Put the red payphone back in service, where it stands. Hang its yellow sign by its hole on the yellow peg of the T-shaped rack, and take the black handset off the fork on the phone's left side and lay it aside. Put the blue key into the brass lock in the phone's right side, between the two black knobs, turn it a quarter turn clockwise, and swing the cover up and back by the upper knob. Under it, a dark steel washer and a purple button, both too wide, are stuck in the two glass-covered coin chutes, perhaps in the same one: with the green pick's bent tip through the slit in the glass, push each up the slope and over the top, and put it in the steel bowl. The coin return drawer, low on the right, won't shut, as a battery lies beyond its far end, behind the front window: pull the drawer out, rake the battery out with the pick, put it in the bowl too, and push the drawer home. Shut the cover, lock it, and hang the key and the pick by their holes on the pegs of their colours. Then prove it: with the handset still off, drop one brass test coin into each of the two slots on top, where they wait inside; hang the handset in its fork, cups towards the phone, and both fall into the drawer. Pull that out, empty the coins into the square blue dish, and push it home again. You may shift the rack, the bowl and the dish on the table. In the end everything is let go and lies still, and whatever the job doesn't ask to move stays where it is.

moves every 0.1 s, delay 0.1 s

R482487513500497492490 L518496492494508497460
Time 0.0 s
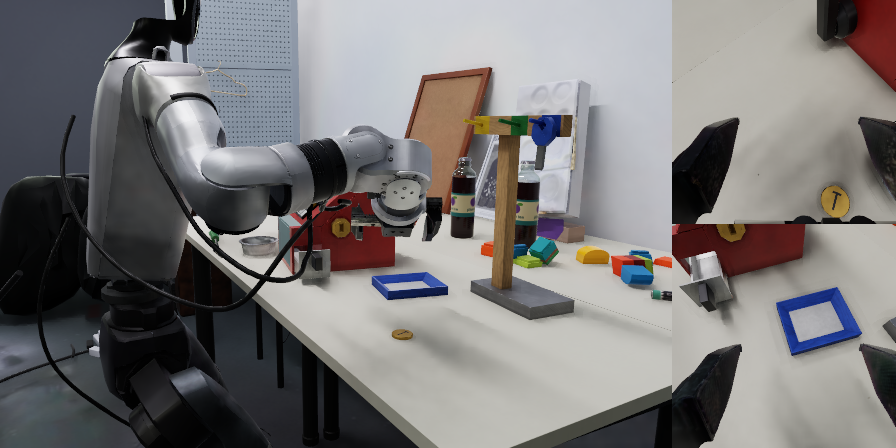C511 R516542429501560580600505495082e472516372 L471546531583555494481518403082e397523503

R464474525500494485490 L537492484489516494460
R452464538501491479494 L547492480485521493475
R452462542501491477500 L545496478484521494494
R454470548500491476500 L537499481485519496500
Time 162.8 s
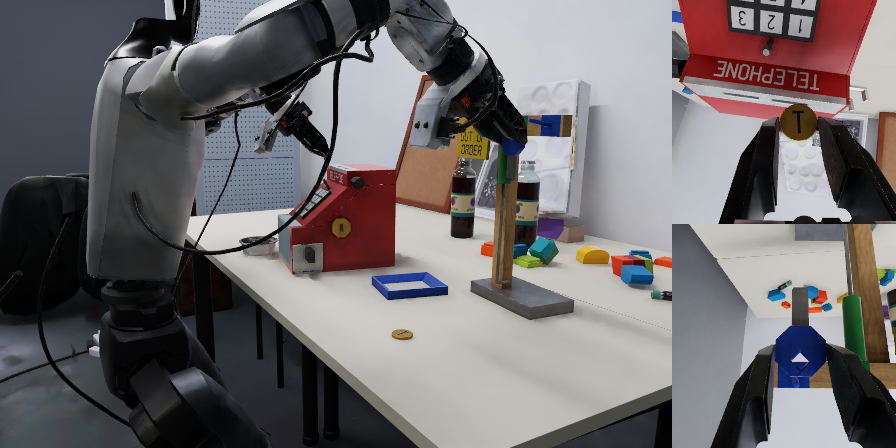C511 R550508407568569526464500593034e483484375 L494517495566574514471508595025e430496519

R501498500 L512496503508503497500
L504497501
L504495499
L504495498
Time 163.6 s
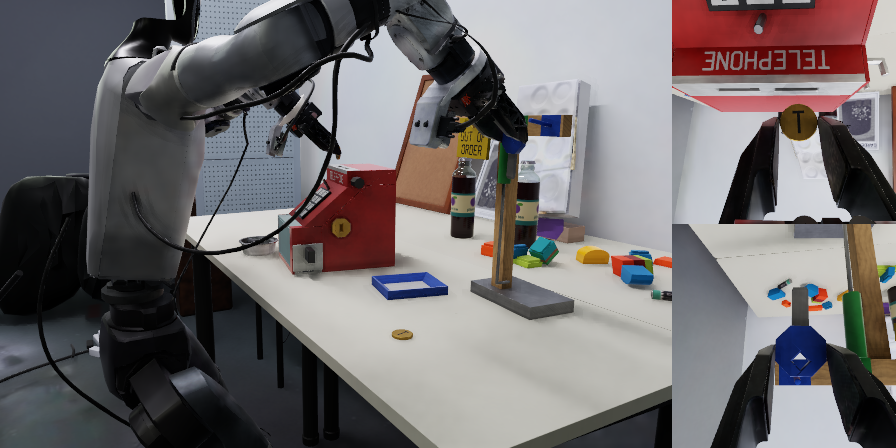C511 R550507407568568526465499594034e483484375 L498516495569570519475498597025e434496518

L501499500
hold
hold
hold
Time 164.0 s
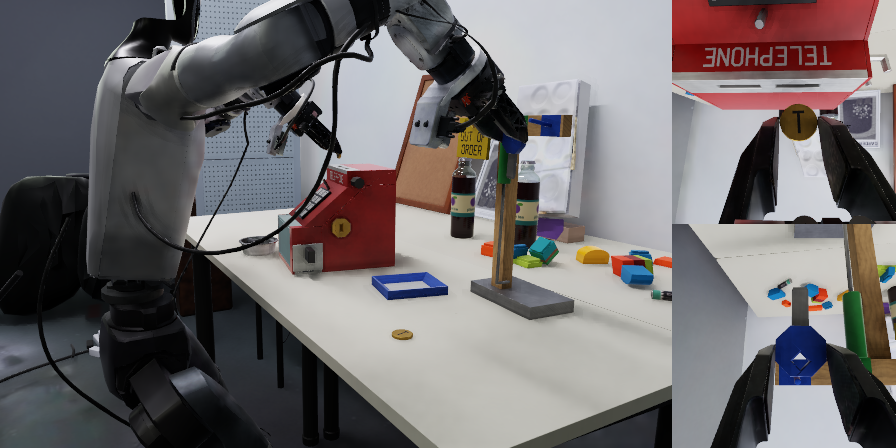C511 R550507407568568526465499594034e483484375 L499516495569570518476498597025e434496518

hold
R501492501500500498490
R502484501500500497490
R504488501
R506497500
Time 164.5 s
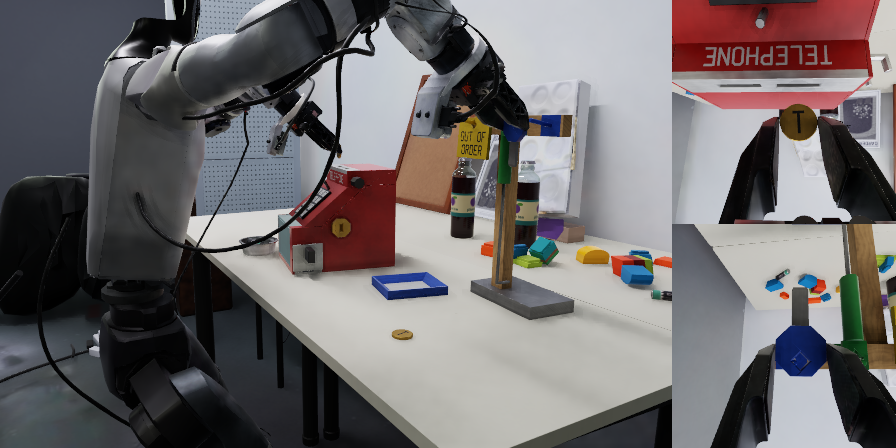C511 R551503408570566528464499593034e483483376 L499516495570569518476499597025e435496518

R507502499
R505504499498501501490
R502505497
R500505499
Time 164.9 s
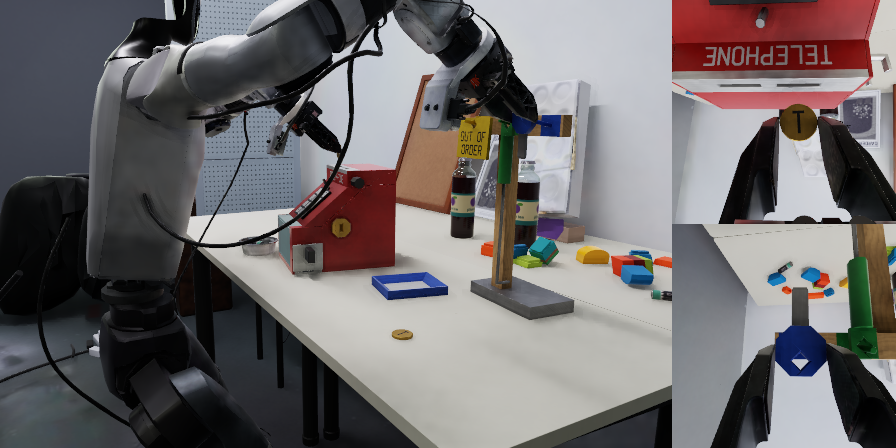C511 R553502408571565527465500594034e485483378 L499516495570569518476499597025e435496518

R499505499
R499505499
R499504499
R500502500
hold
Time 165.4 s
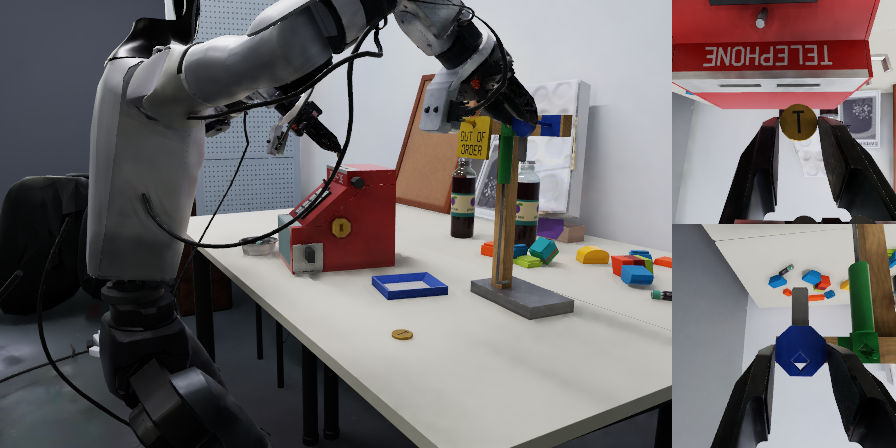C511 R553502408571566526465500594034e485483378 L499516495570569518476499597025e435496518

hold
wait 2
R502501501
R504501502501500499490
R503501501
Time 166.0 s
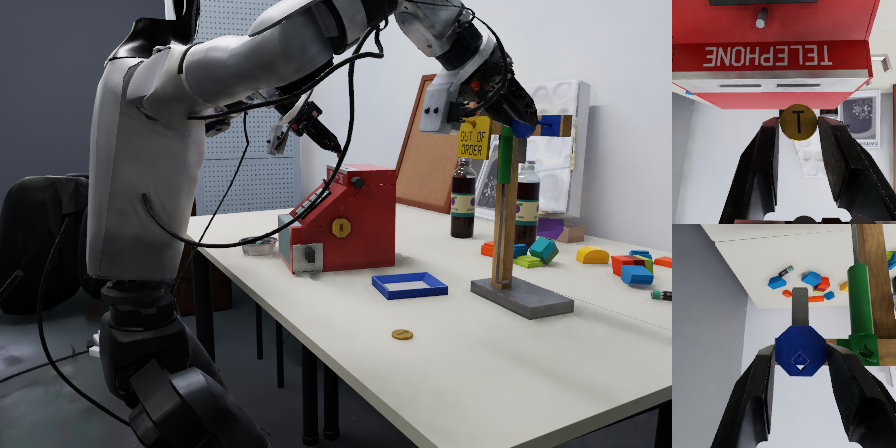C511 R553503408570566526465500594034e486483378 L499516495570569518476499597025e435496518

R502500500
R503501501
R505500501
R507501501
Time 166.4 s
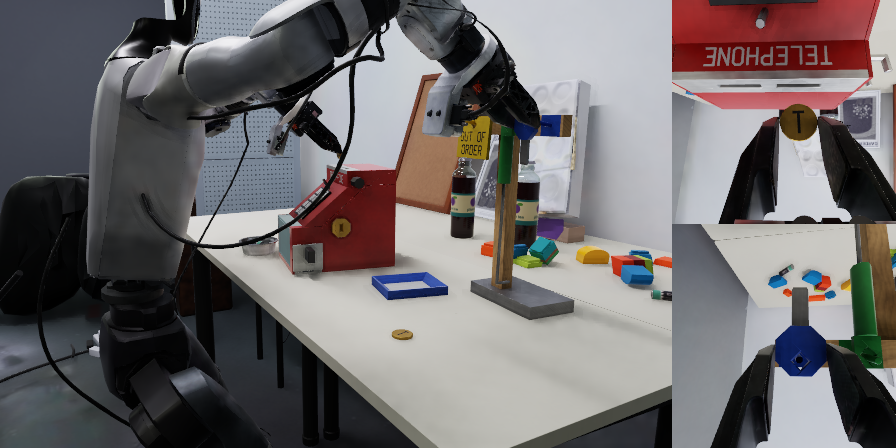C511 R554503409571566526465500594034e486483378 L499516495570569518476499597025e435496518

R508501501
R508502501
R508502501
R508502501
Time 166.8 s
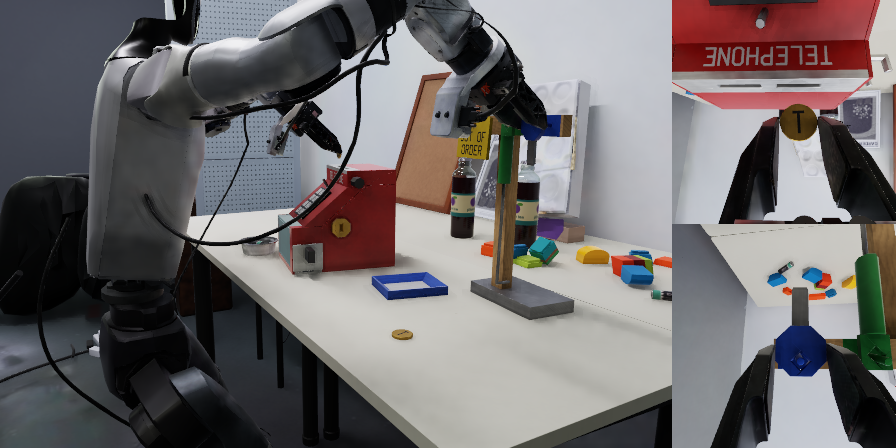C511 R557504410571566526465500594034e488484380 L499516495570569518476499597025e435496518

R507501501
R504500500
R502500499
hold
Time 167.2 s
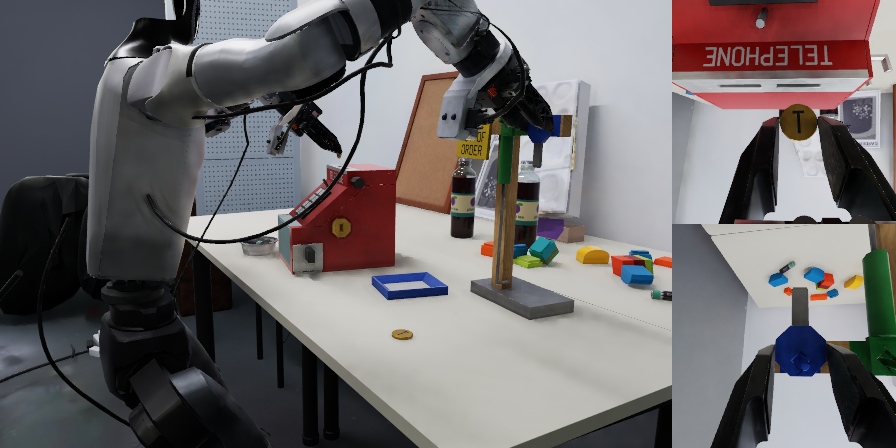C511 R559504410571566526466500594034e489484382 L499516495570569518476499597025e435496518

hold
R501499500500500499514
R500499500500500499513
R500499500500500500511
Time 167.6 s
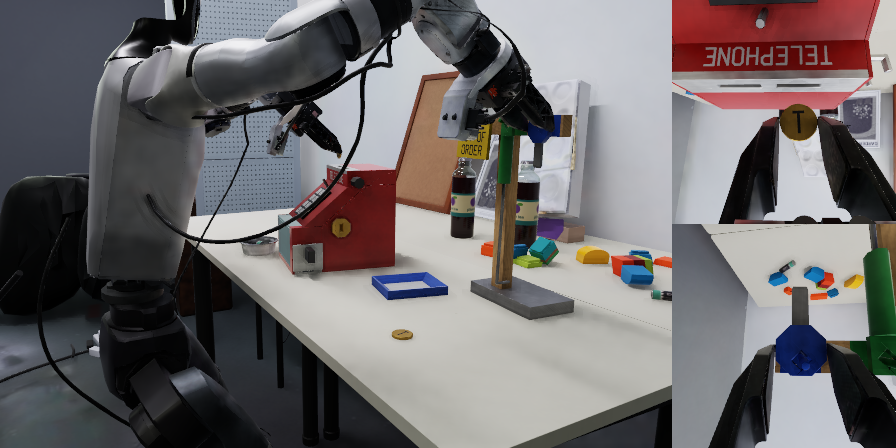C511 R559504410571565526466500594039e489484382 L499516495570569518476499597025e435496518

hold
hold
hold
hold
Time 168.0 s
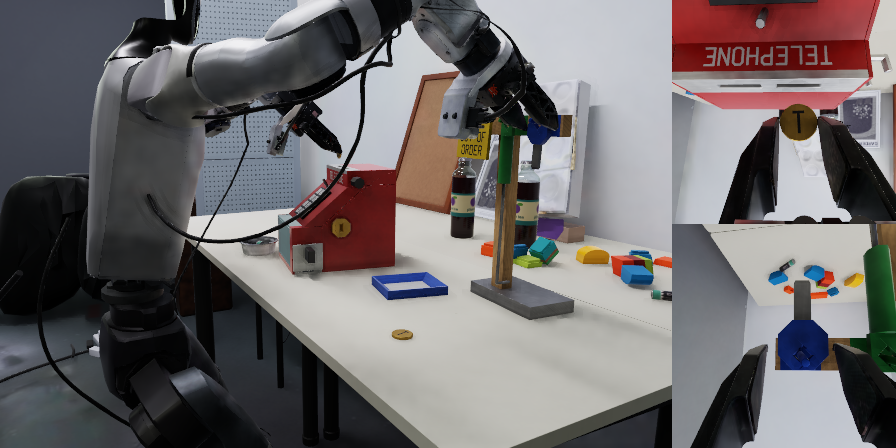C511 R559504410571565526466500594046e488483381 L499516495570569518476499597025e435496518

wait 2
R486490495501499501500
R471479490502499502500
R470499496512499513500
R477527504522499524500
R484543505528504530500
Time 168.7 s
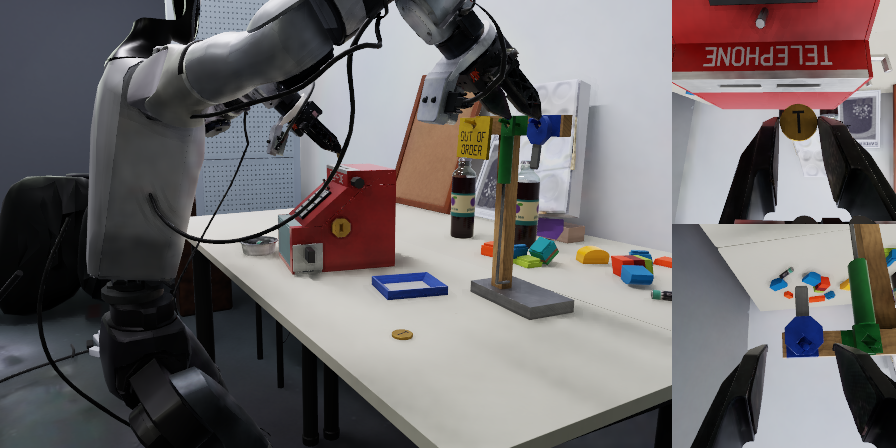C511 R552503407565570529467491594046e486482378 L499516495570569518476499597025e435496518

R485543502528509531500
R484540502526513531500
R483538501524516530500
R482535499522520530500
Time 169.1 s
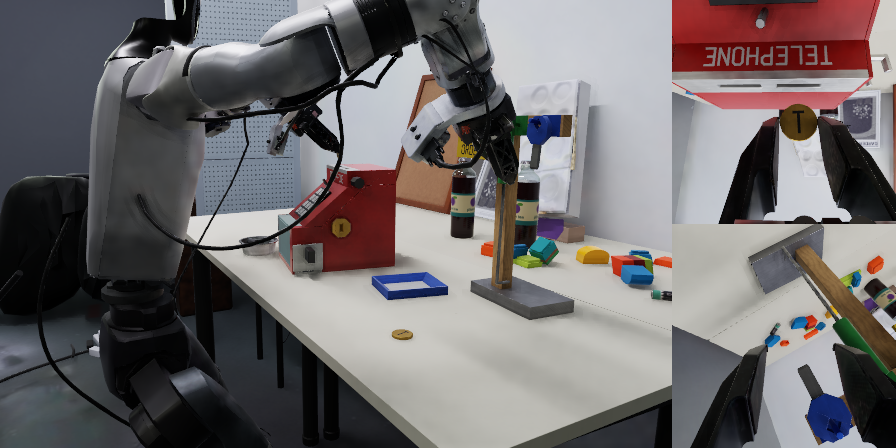C511 R547517407545578544485457589046e488486380 L499516495570569518476499597025e435496518

R482531500521522530500
R483525502520524529500e492513490
R482524500519525529500e488509486
R480526498517526530500
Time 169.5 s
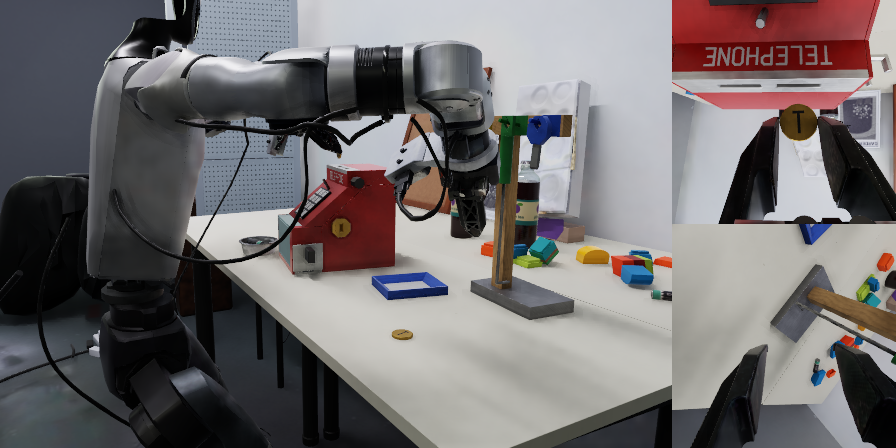C511 R539533405526581553533441574046e486493378 L499516495570569518476499597025e435496518

R480527498516527530500
R480524497514528529500
R480524495513528530500
R479524494512529530500
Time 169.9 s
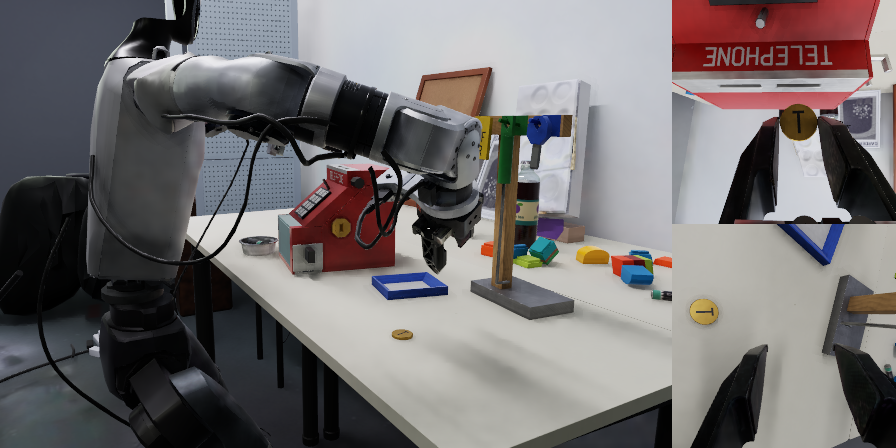C511 R530544403514580559574452548046e481495372 L499516495570569518476499597025e435496518

R479524493511529530500
R478524492510528529500
R480522491509527527500
R483519490507524524500
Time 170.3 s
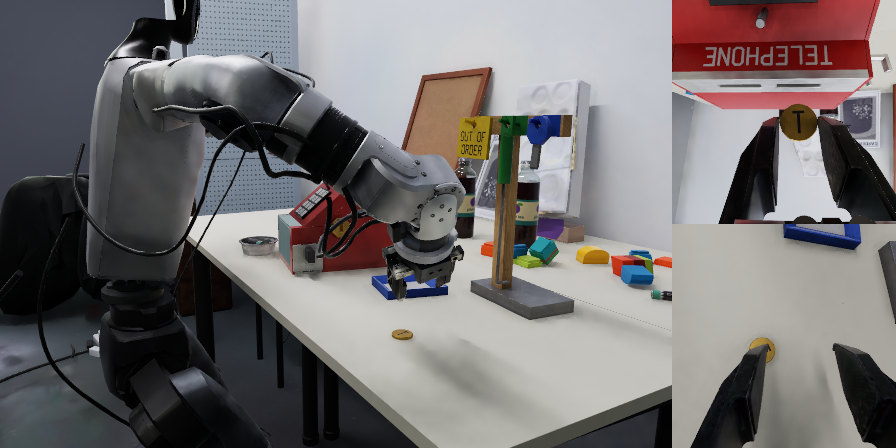C511 R522553402506576565595476519046e478496370 L499516495570569518476499597025e435496518

R485517491506521521500
R492511493504514513500
R496505496502507506500
R500501497500503502500
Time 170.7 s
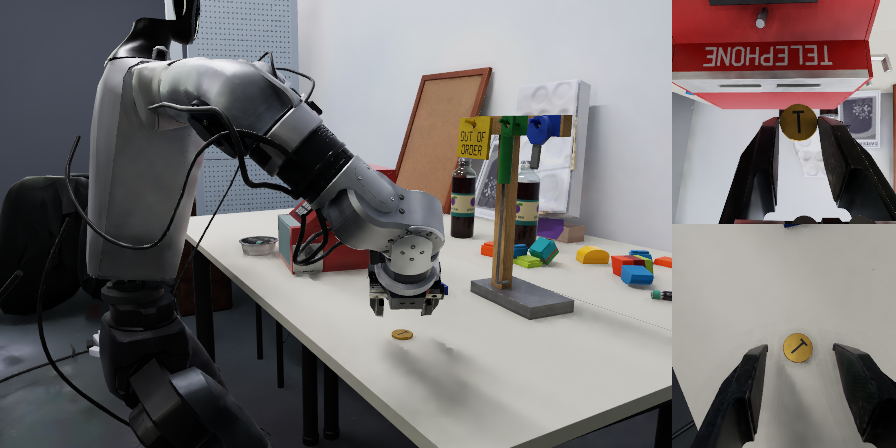C511 R516559400504572569600500494046e476497369 L499516495570569518476499597025e435496518

R500501496
R500501496
R500500496
R501500496
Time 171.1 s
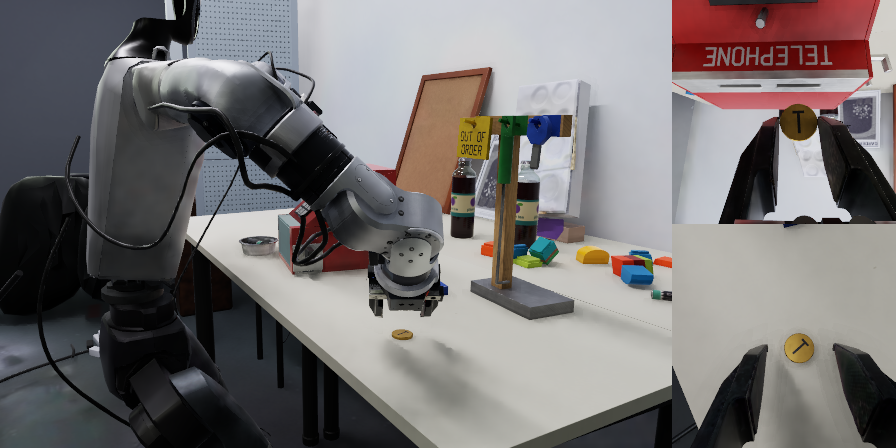C511 R516559400504572569600501493046e476497369 L499516495570569518476499597025e435496518

R501500497
R500500498
hold
hold
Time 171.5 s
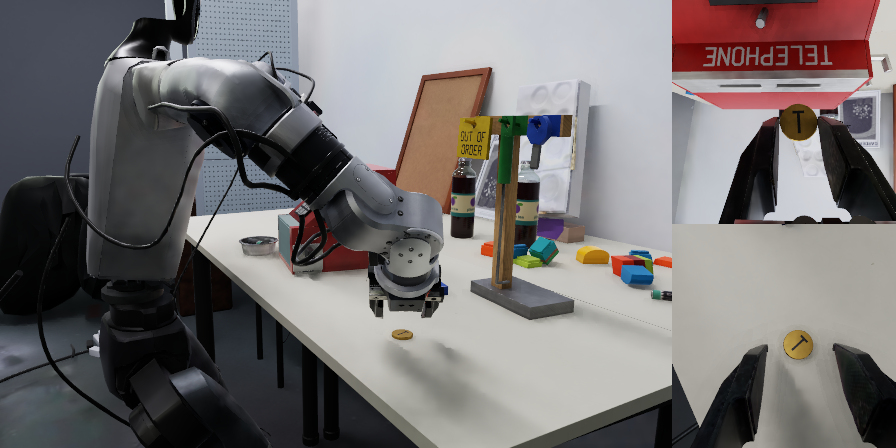C511 R516559399504572569600502492046e476497369 L499516495570569518476499597025e435496518

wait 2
L499502500500499500500
L499505500501498500500
L499507500
L498508499501498501500
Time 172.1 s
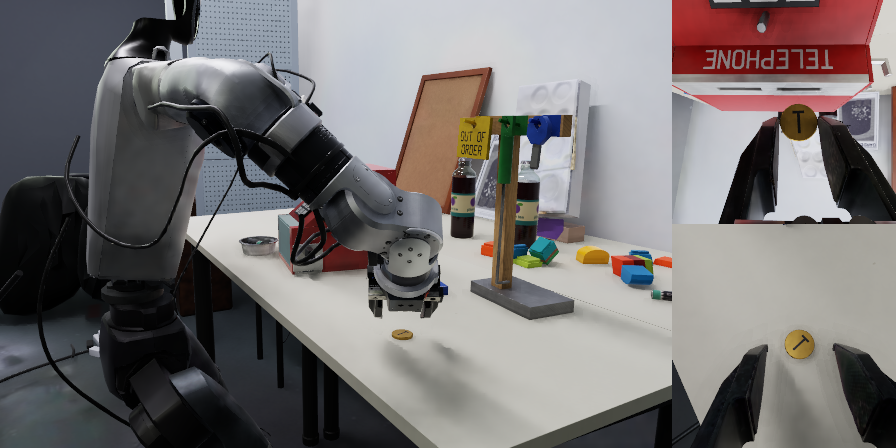C511 R516559399504572569600502492046e476497369 L499517495569570519475499597025e434496518

L499508500e497495501
L499508500e496493501
L500507501
L502506500
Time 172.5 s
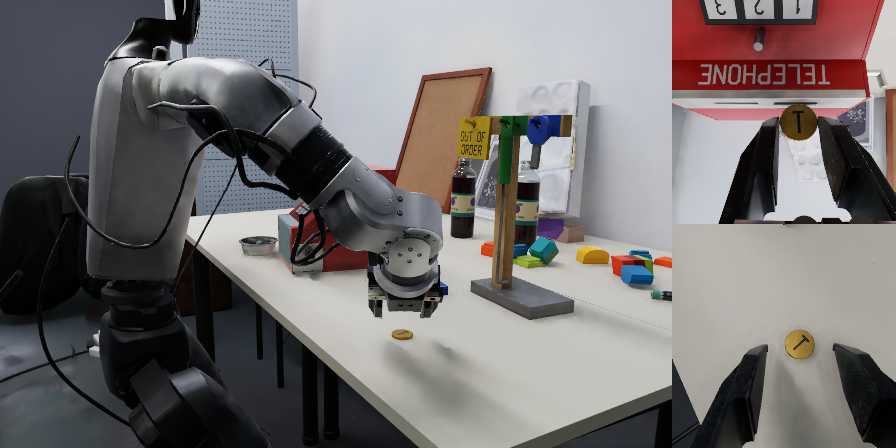C511 R516559399504572569600502492046e476497369 L498519495568570521472498596025e434496518

L501505501
L501505500
L500503500
L500502500
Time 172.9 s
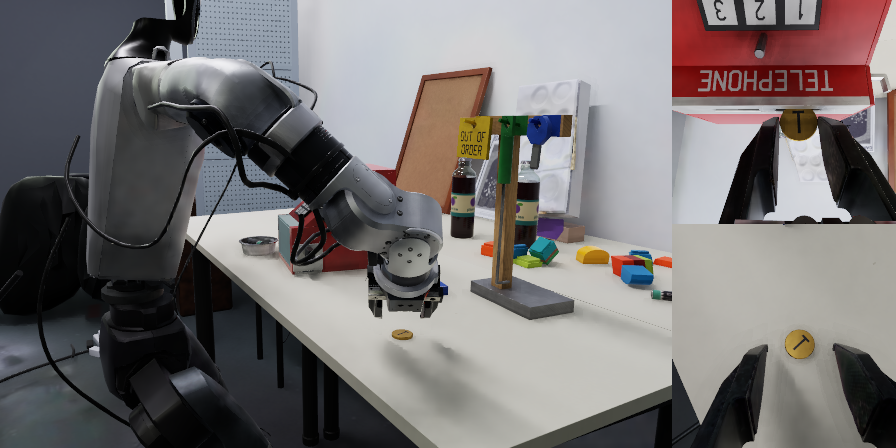C511 R516559399504572569600502492046e476497369 L499520495569570521473498596025e434496518

hold
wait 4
R501509503501500500492 L500500500501500500518
R502518505501500500492 L500500500501500500518
R502520505 L500500500500500500511
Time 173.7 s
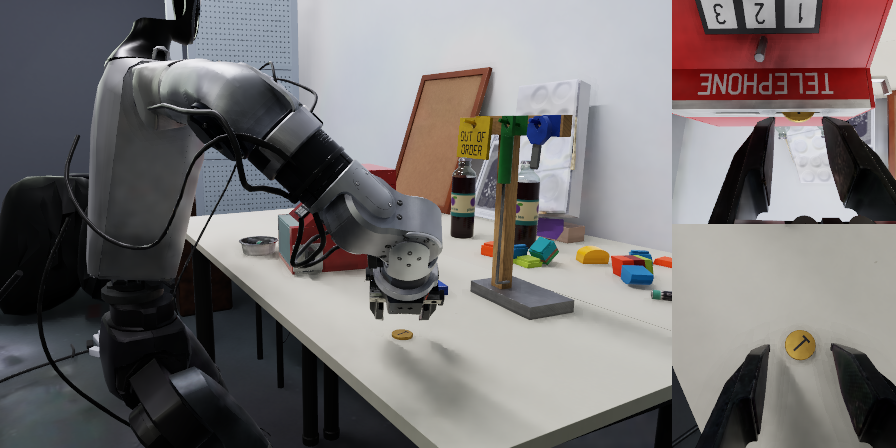C511 R516561400504572570600503491041e476499369 L499521495568570521473497596036e434496518

R502517504
R501510502 L493489511495496498500
R500505502 L485479522491493497500
R499503501 L484486537481486495500e455484505
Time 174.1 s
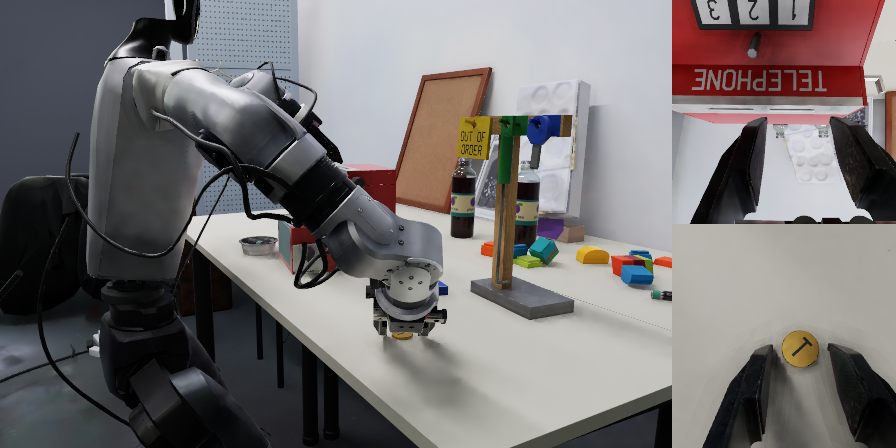C511 R516565401504571570600502491038e477503370 L498520496568570521472499596042e433496518

R499503501 L488499543474482493500e453488501
R499503501 L493510547471477490500
R499503501 L498511544472475487500
R498503501 L501513542474473486500
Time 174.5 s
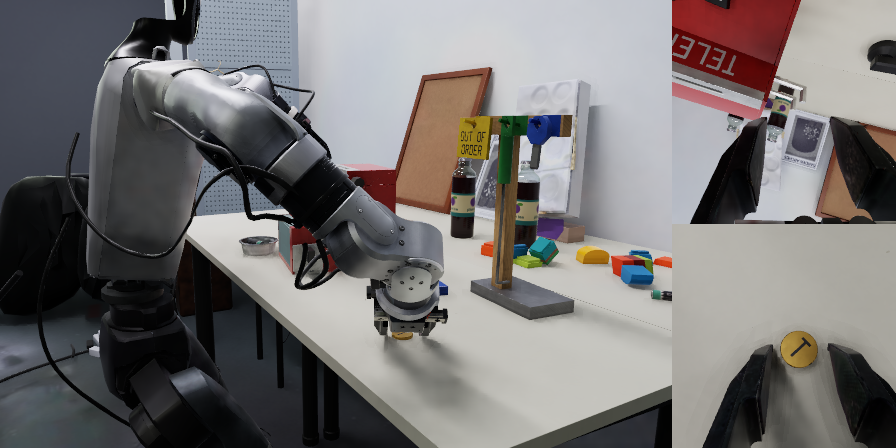C511 R517565401505571570600502492038e477504371 L492521512566573518451523584042e416491519

R498502500 L502514543476471486500
R498502500 L502518543478468487500
R498502500 L502520544480467488500
R498502500 L502524542483465489500
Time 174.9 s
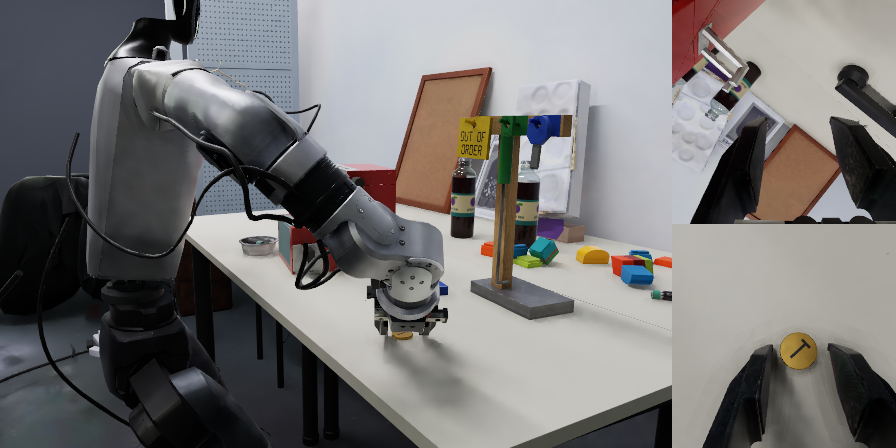C511 R517565401505571570600501492038e477504371 L492529526569570520432553551042e411493519

R498502500 L500527542485464491500
R498502500 L498529542488462493500
R498503499 L496530543490461495500
R498502499 L495530543494460497500
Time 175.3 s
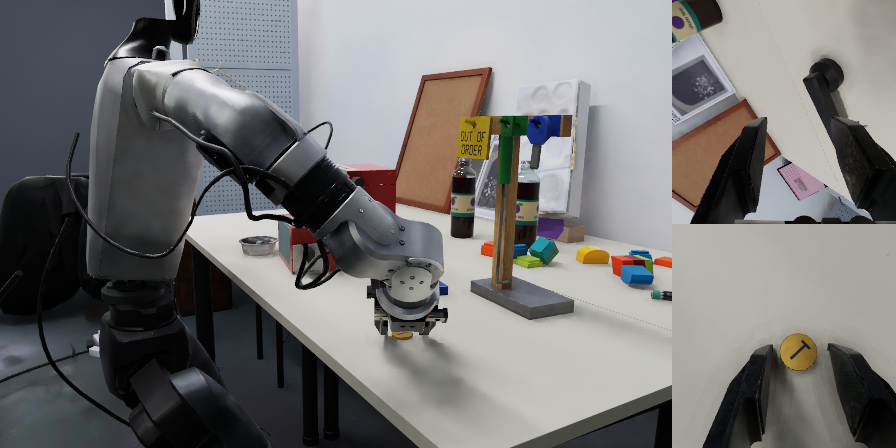C511 R517565401505571570600501492038e477504371 L493540538565568534426567507042e415503519

R498502499 L495528543498461498500
R498502499 L494524538500466500500
R498503499 L493520535502470502500
R498502499 L493510524503482502500
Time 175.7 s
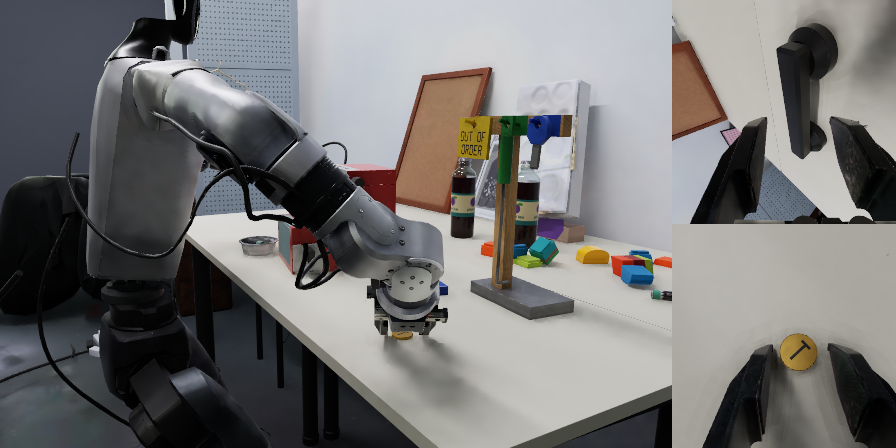C511 R517565401505571570600501492038e477504371 L494552551544570556434568467042e427514515

R498502499 L493503513503491502500
R498502499 L496497506503498500500
R498502499 L499496503
R498502499 L501496502
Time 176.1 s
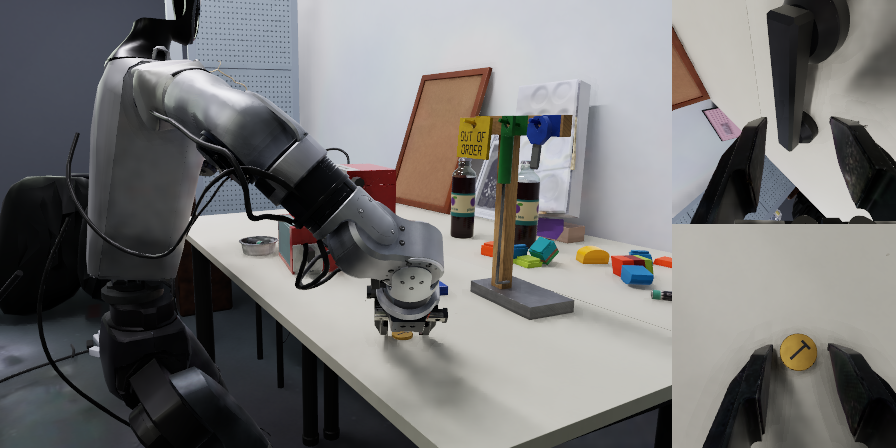C511 R517565401505571570600501492038e477504371 L492555556536570561437567460042e432515513

R498503499 L502495501
R498502499 L501496501
R498502499 L501496501
R498502499 L501498501
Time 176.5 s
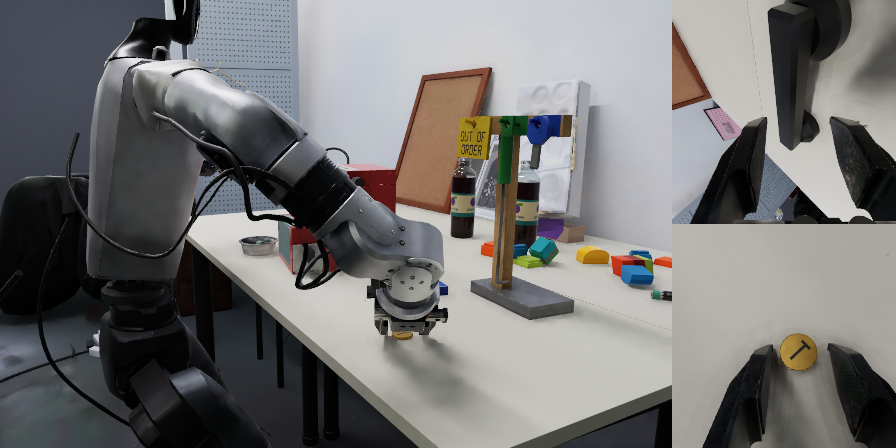C511 R517565401505571570600501492038e477504371 L492554556536570562437567461042e432515513

R498502499
R498503499
R498502499
R498502499
R498502499499500501482 L502504508500499500500
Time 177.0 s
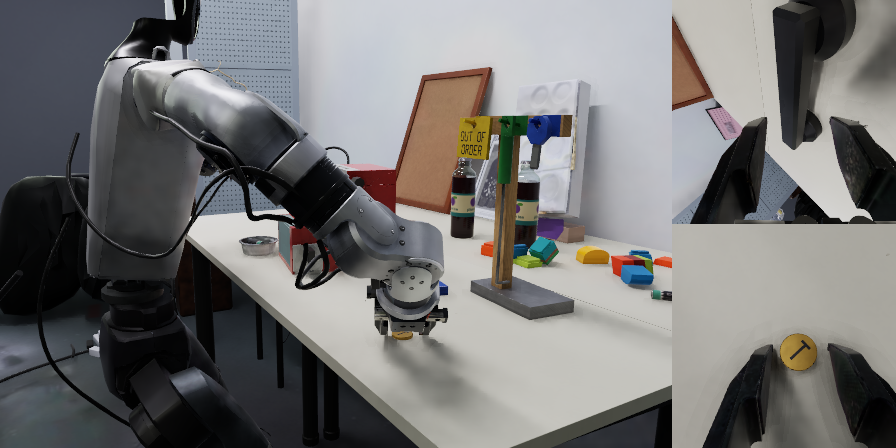C511 R517565401505571570600501492038e477504371 L492554556537569562437568461042e432515513

R498502499499501501482 L503508516500497500500
R499502498499501500490 L504512516
R499502498499501501495 L503514513
R499484505496497497495 L503513510
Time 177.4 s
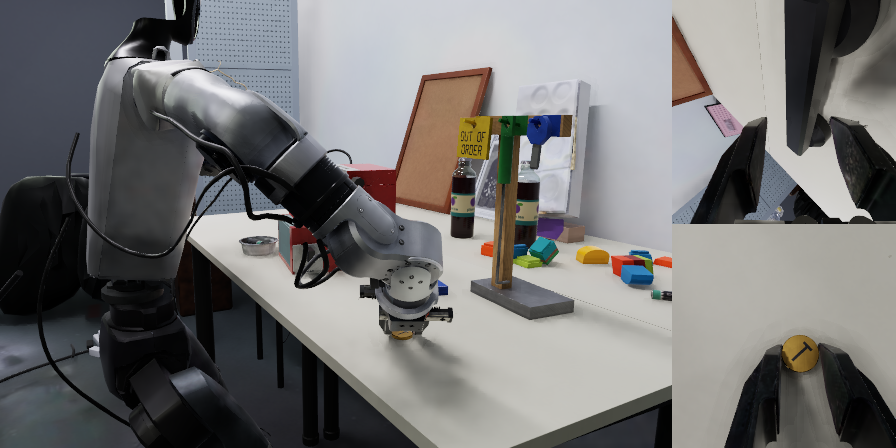C511 R517565402504571570600501492025e477502370 L494556561535568564438568461042e435515512

R499465513494494494495 L504512509
R498456536489484487506 L502509505
R499457556486477481500 L500506502
R498460562482473477500 L500503498
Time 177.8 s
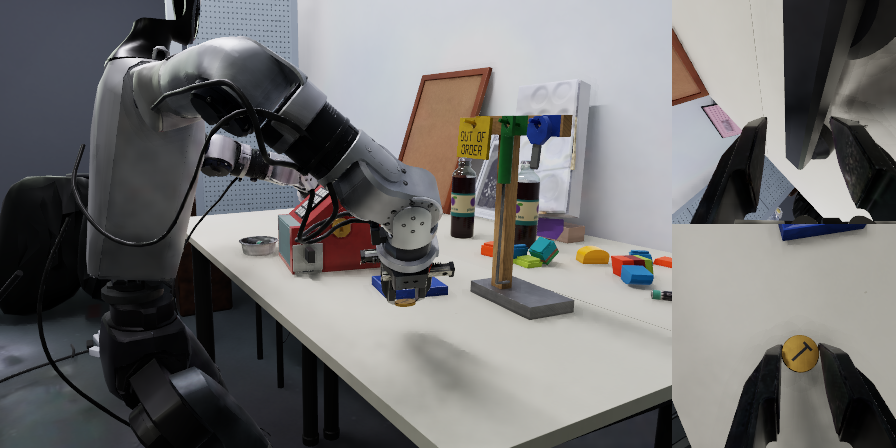C511 R518554407506578562599490503025e477492369 L495559564535568564439568460042e439515511

R498461559480473476500 L501503497
R500460556479474475500 L502502497
R501459555479474474500 L501503498
R502460553479475473500 L501502498
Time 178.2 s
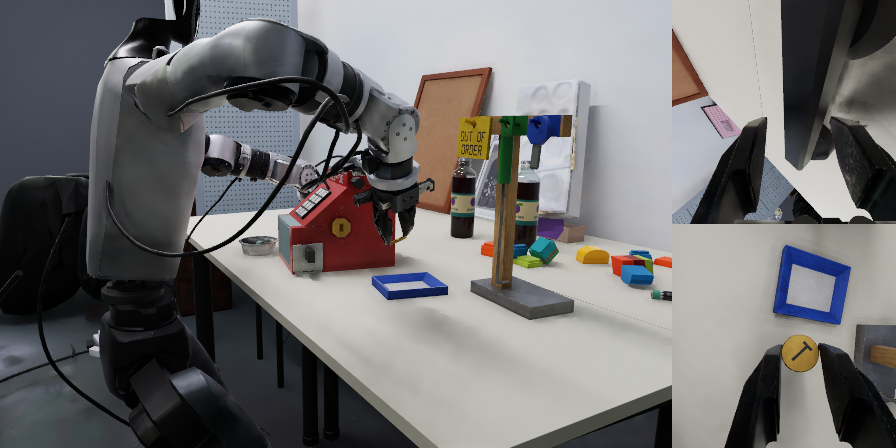C511 R517540430510589545586469541025e482487374 L495559564535569564439568460042e439515510

R504460551479476472500 L501501498
R502463549479477473500
R501465547479477473500
R499468547479476474500
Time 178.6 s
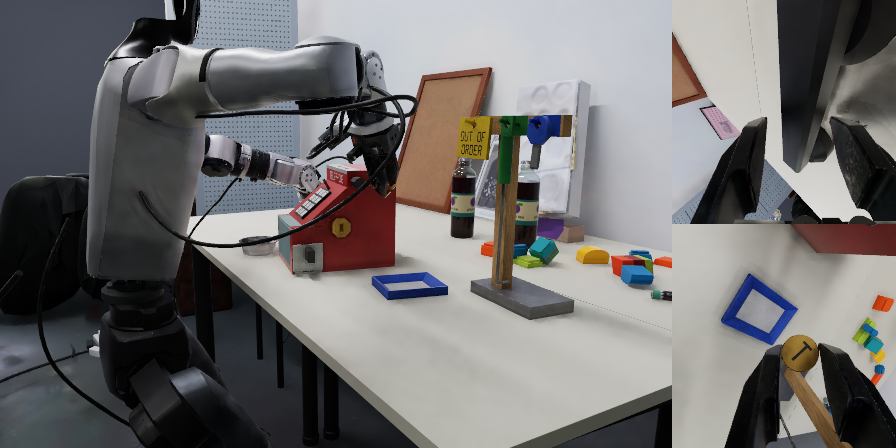C511 R517526451527592529553461575025e494487391 L495559563535569563439568460042e439515510

R499469547480477474500
R494473546480476474500
R491475545480476473500
R484482543481475473500e482470549
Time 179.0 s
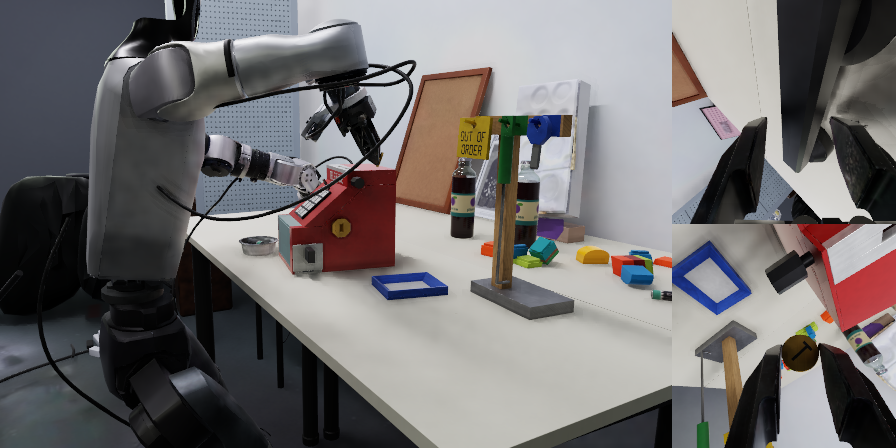C511 R514517469546587519515472595025e497479413 L495559563535569563439568460042e439515510

R478487541481475474500e476471547
R470502529483479478500
R465514520485483482500
R479508510493490488500
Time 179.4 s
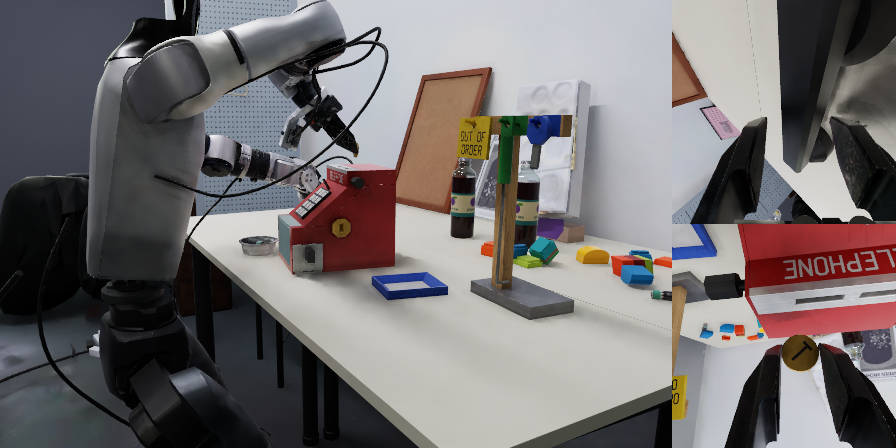C511 R504516483564575517479495598025e490472429 L495559563535569563439568460042e439515510

R491499505498495494500e491493509
R501493502501499497500e495492501
R500495502
R499496502
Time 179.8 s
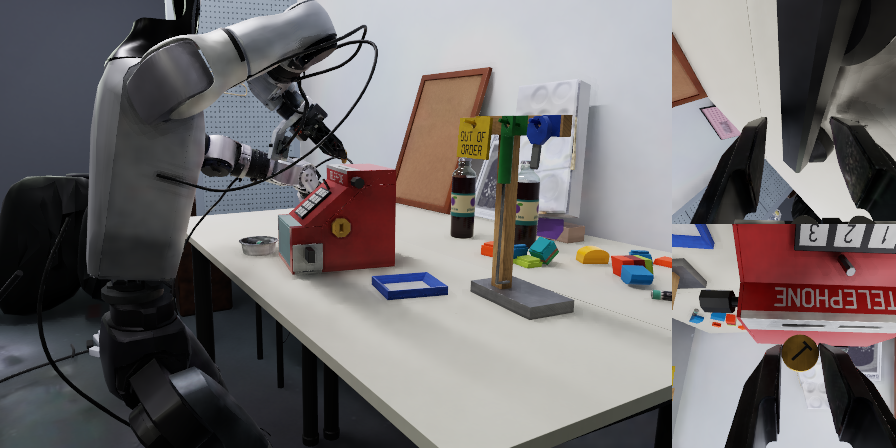C511 R501517484568571518473502596025e487471433 L495559563535569563439568460042e439515510

R499495502
R499496502
R499497502
R499498502
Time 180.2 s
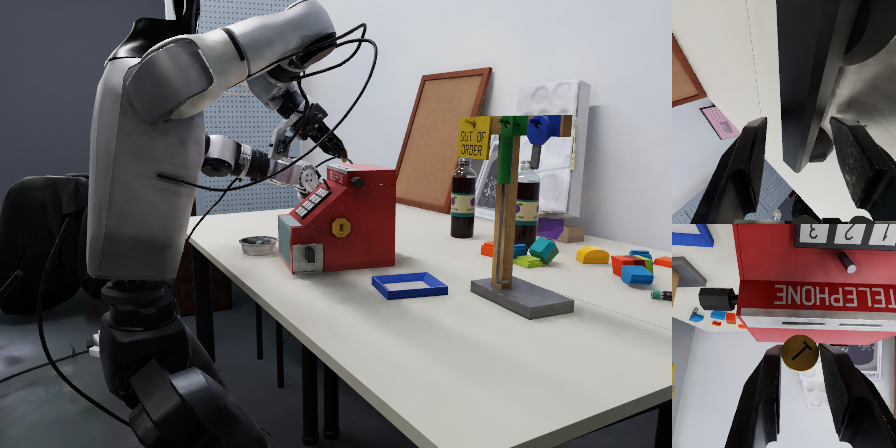C511 R501517484569570518473502596025e487471433 L495559563535569563439568460042e439515510

R499499501
hold
hold
R499502501501501500500
R500504502
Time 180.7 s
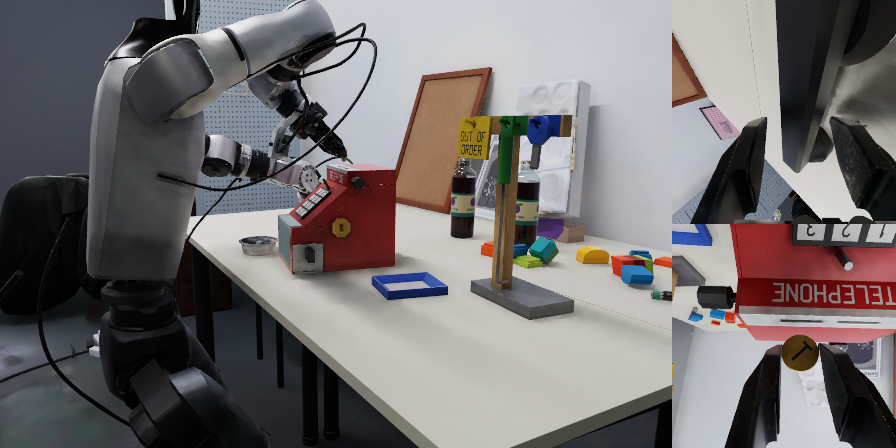C511 R501516484569570518473501596025e487471434 L495560563535569563439568460042e439515510

R500506502501502500500
R502507501501502499500e493495505
R503508500e493493505
R503511497
